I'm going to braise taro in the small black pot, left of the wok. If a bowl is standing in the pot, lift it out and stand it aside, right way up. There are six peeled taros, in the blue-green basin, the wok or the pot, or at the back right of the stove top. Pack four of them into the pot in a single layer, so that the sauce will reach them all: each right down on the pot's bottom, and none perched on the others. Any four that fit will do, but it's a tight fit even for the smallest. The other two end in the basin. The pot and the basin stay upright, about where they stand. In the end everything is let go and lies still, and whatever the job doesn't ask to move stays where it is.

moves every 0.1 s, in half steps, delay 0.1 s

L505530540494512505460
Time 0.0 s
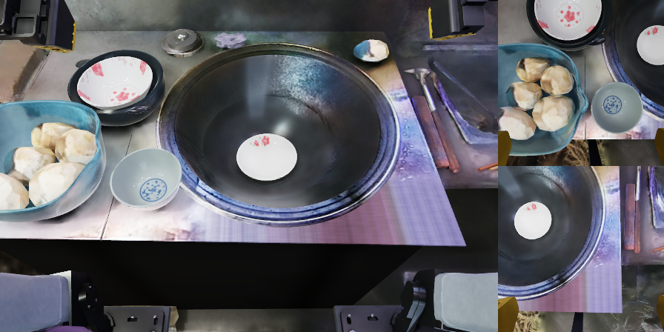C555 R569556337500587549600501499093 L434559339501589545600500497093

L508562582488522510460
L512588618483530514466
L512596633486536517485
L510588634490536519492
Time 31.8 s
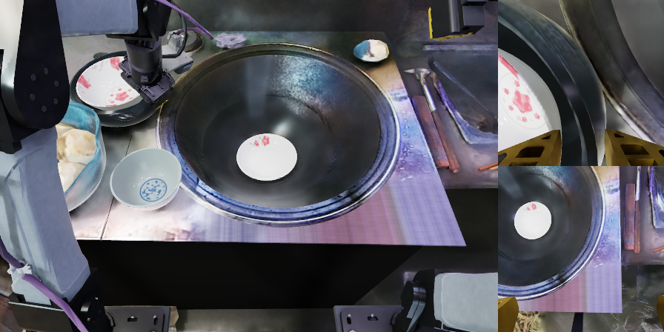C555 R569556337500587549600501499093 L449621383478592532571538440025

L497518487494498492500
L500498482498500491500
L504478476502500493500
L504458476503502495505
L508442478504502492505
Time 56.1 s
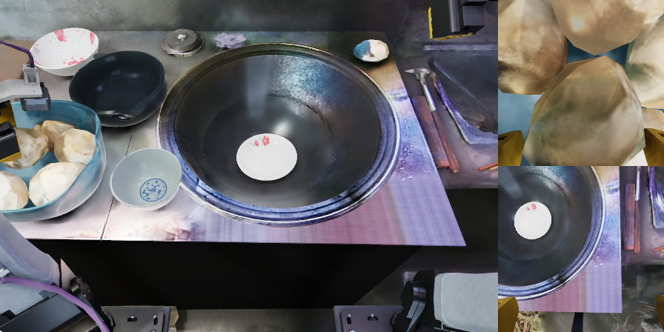C555 R569556337500587549600501499093 L397611345508599494550491414076

L510380518532502520490
L518376532530504524490
L536382574529508538490
L545386608525508549490
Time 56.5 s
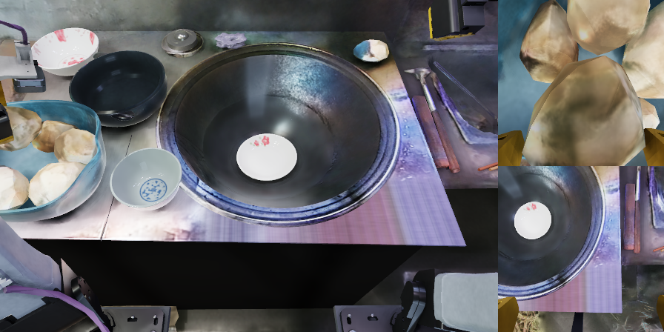C555 R569556337500587549600501499093 L400601349501600503548502412076

L553406630524502558490
L548428637524496560490
L536458634524488560490
L527468636527484561490
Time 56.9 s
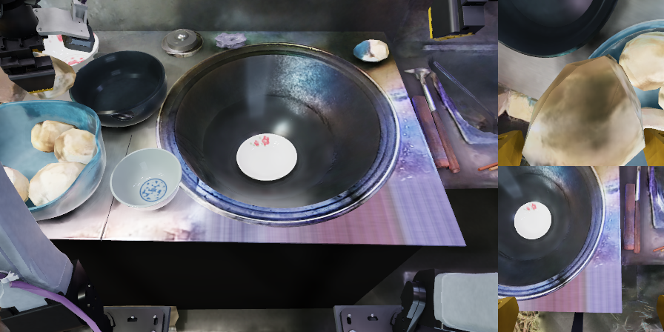C555 R569556337500587549600501499093 L414591369478597512535519408076

L514456629536484556490
L508442619541484552490
L494436593540484542490
L486434577538486536490
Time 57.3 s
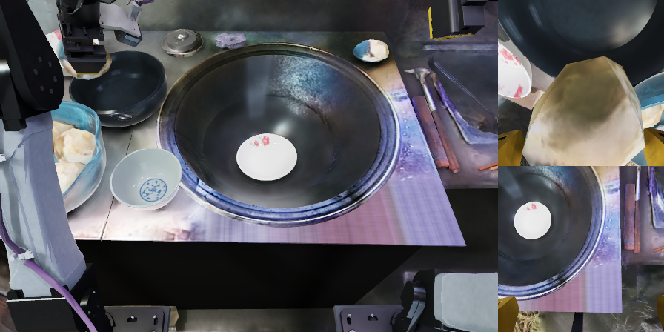C555 R569556337500587549600501499093 L424595386458589516530531410076

L476438549532488526490
L473438533527490520490
L472440526526492515490
L475440526526492512490
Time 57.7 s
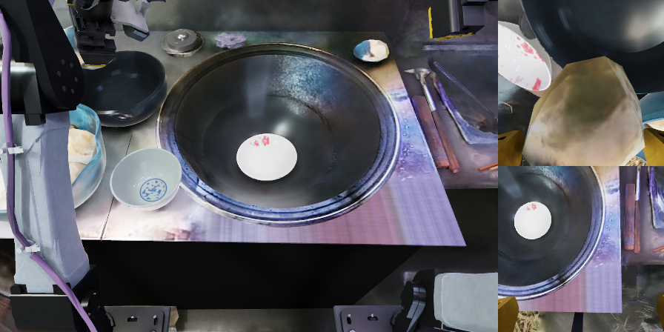C555 R569556337500587549600501499093 L424594391450584519529537412076

L478444524523494512490
L478444524525494511490
L481450521520496509490
L486460517518496506490
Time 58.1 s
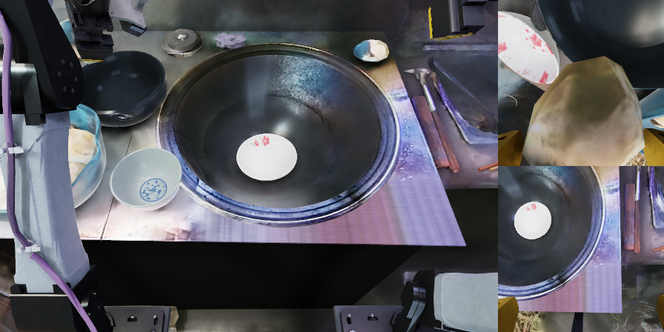C555 R569556337500587549600501499093 L423592393447582522529542414076

L492468512513498503490
L497478505508498501490
L498484501
L499490498
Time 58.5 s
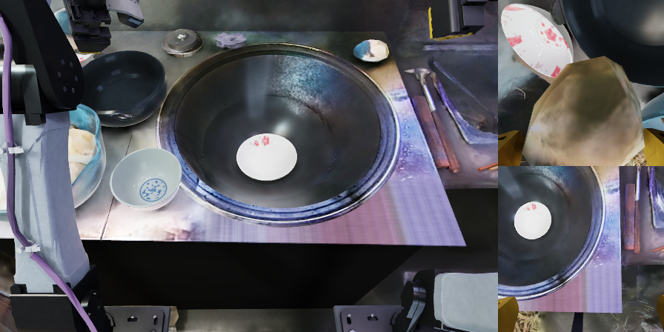C555 R569556337500587549600501499093 L422588395445579525529547416075

L500492497
L499496496
L499496496
L499496496
L499496496
L499496496
L500496497
L500496497
L500496497
L500496497
L500496497
hold
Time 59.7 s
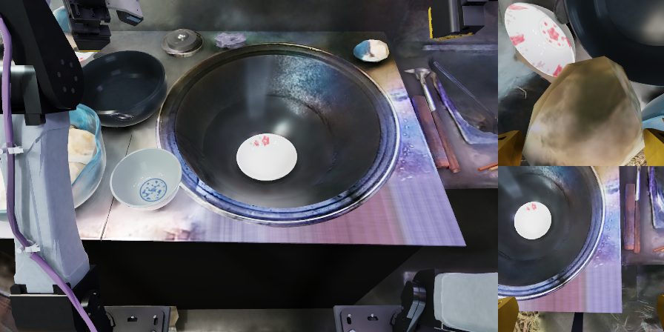C555 R569556337500587549600501499093 L422587395445579526529548417075

hold
hold
hold
hold
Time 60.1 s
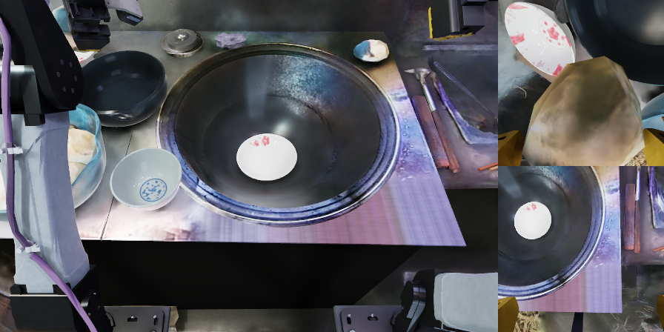C555 R569556337500587549600501499093 L422587395445579526529548417075

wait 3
L493532501494500499490
L486562502487498500490
L486568502484498500490
L488594505479498499490
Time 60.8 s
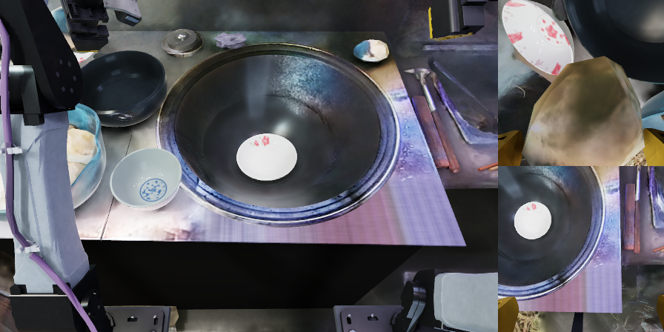C555 R569556337500587549600501499093 L421587394445579525530547417075

L493622511473500499490
L498628510472502500490
L498642510469502500490
L498634507472502500490
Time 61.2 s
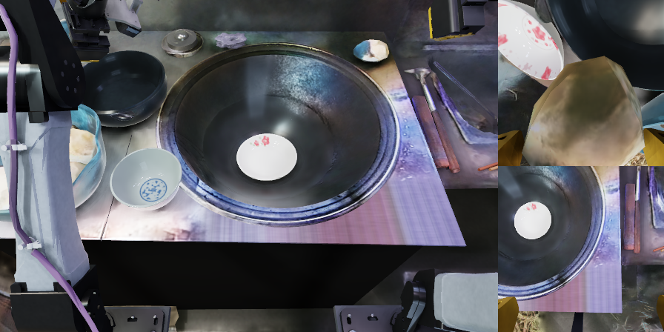C555 R569556337500587549600501499093 L419595395444581519531542415075

L498622507473502499490
L498618504474502500490
L498610501474502500490
L499592498479502499490
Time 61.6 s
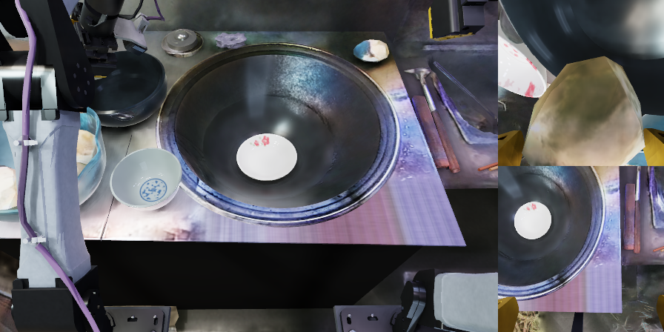C555 R569556337500587549600501499093 L419605395444582513531535411075

L500584497482502500490
L499578496482502500490
L499580496482502500490
L501586494479502499490
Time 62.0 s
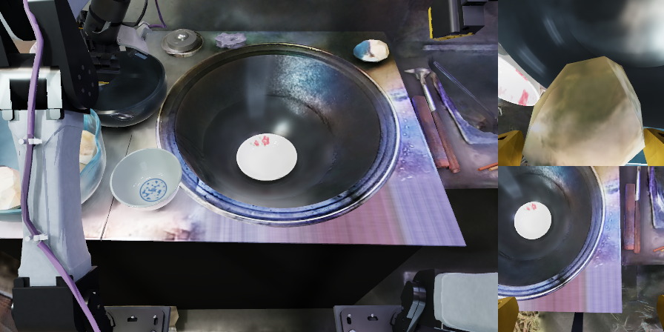C555 R569556337500587549600501499093 L419609395444582510531532411075

L501582494482502500490
L498576494482502500490
L493570495484500500490
L495572494484500500490
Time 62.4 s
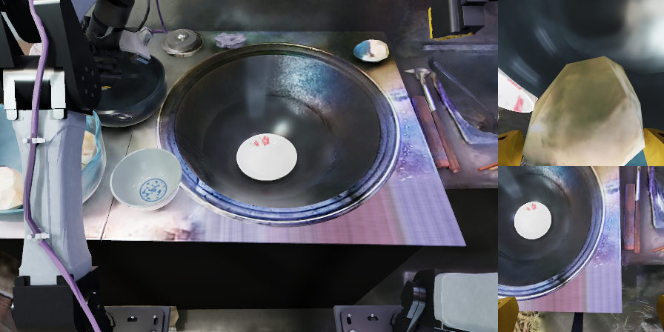C555 R569556337500587549600501499093 L419612395444583508531530410075

L496572495484502500490
L499570496484502500490
L502568496484502500490
L501568494484502500490
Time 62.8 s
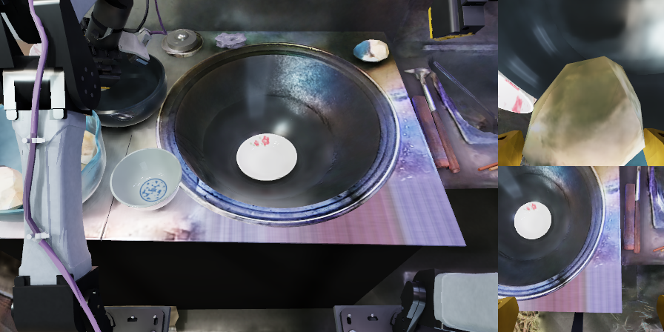C555 R569556337500587549600501499093 L418613395444583508532530410075

L501566494484502500490
L501564494484502500490
L501558494484502500490
L502540496490502500490
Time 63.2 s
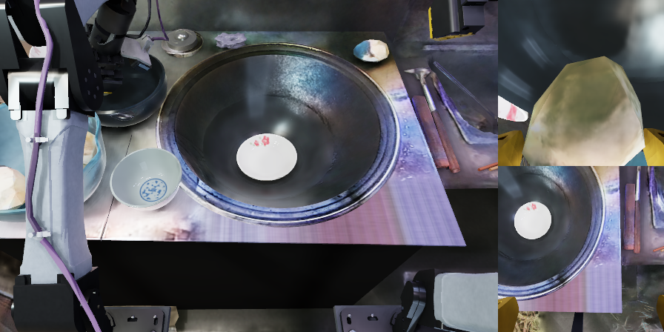C555 R569556337500587549600501499093 L418617395444583505532527409075

L502514499
L501494502
L500492500
L502492499
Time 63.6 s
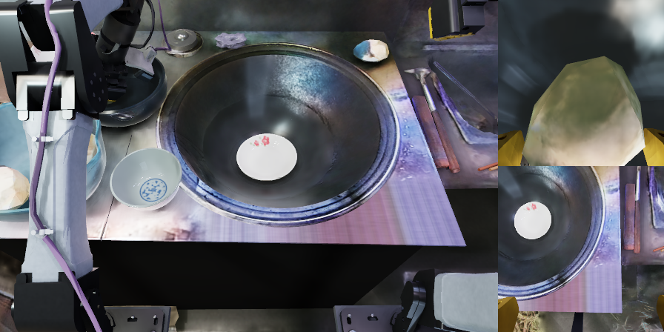C555 R569556337500587549600501499093 L418622395444583503531524408075

L502492499
L502492499
L502492499
L500494497
L500494497
L502494499
L500494497
L502494499
L502494499
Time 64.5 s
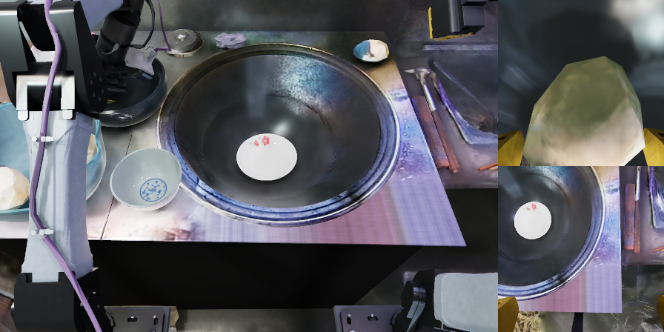C555 R569556337500587549600501499093 L418622395444583503531524408075

L500492500
L500492500
L500492500
L500492500
L500494500
hold
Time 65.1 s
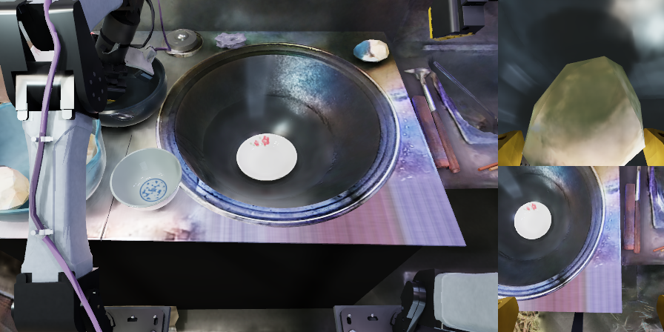C555 R569556337500587549600501499093 L418622395444583503531524408075

hold
hold
hold
L502502499499500498514
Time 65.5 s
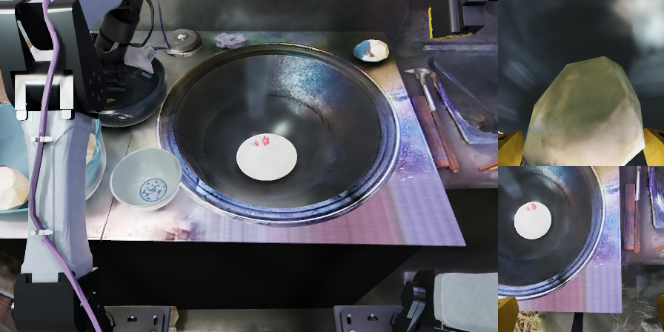C555 R569556337500587549600501499093 L418621395444583503531524408075

L500500500500500500511
L500502500500500500510
L502506499
L500512497
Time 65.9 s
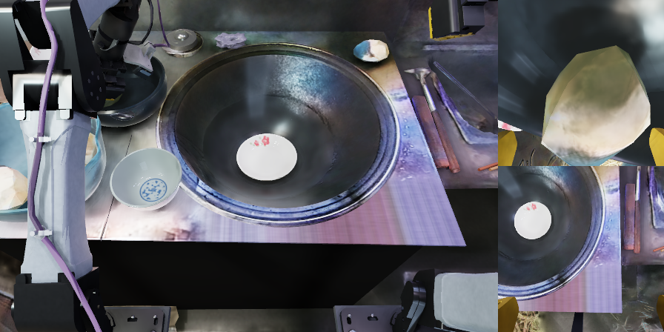C555 R569556337500587549600501499093 L418619395444583504531526408086

L500516497
L515494496499504498500
L530474496503506497500
L542444488511508491500
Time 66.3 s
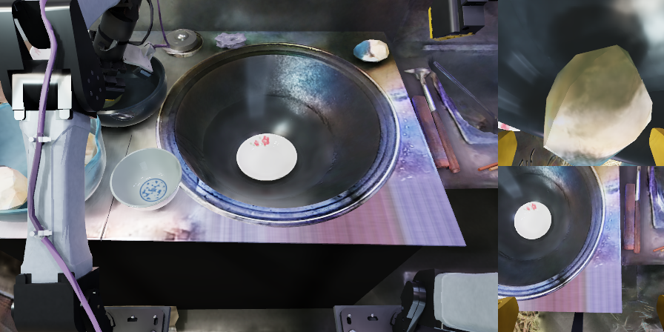C555 R569556337500587549600501499093 L418620394444583504531525408086

L555418485520508483500
L566398473532506466500
L573394468540504451500
L576400460541502440500
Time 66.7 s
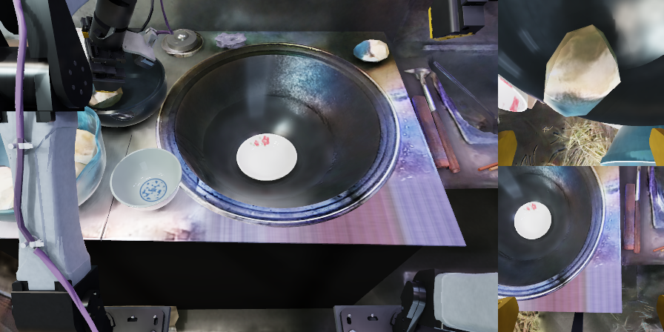C555 R569556337500587549600501499093 L424607389450586512529530409086

L579404463540500433500
L576424473534498435500
L573440478529500437500
L557464487519498448500
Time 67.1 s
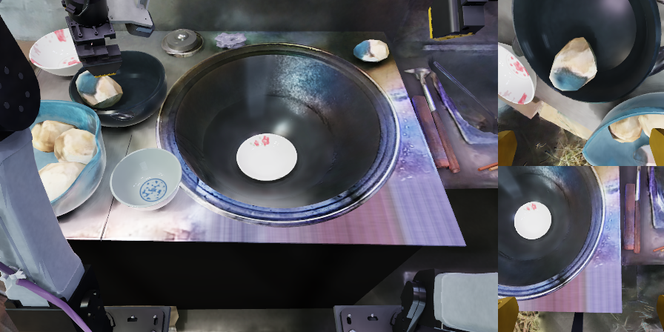C555 R569556337500587549600501499093 L434589380472591530536538415086

L543476493513498456500
L531488503509498467500
L522500505505498475500
L516504507503498482500
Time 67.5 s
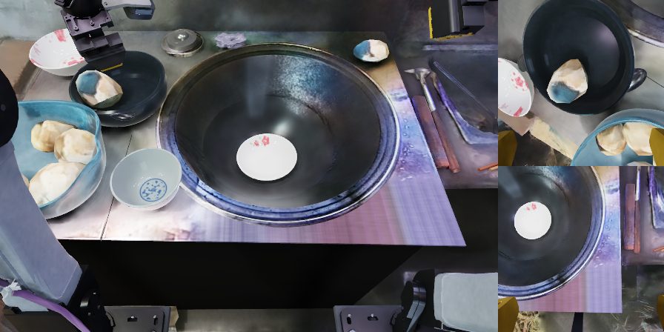C555 R569556337500587549600501499093 L439584377487593535542537417086

L512504508504498486500
L509500511505498488500
L509500511504498489500
L506498511505498491500
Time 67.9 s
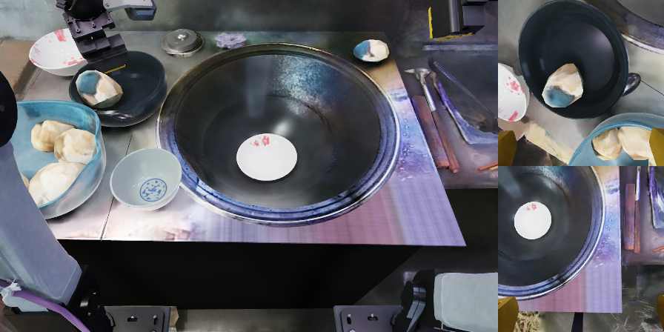C555 R569556337500587549600501499093 L440584377490593535543535417086

L505498509505498493500
L504498507
L501498504
hold
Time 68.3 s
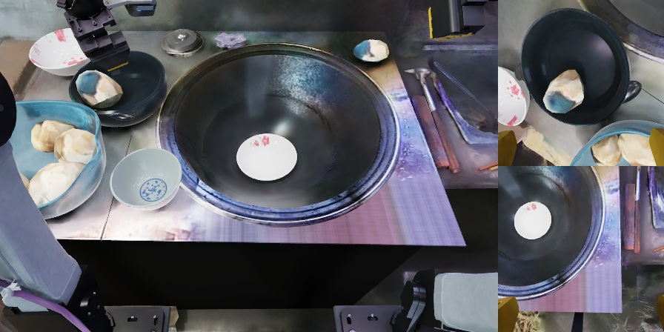C555 R569556337500587549600501499093 L441584378493593536545536418086

hold
hold
L485506489506480492488
L472510476513462481488
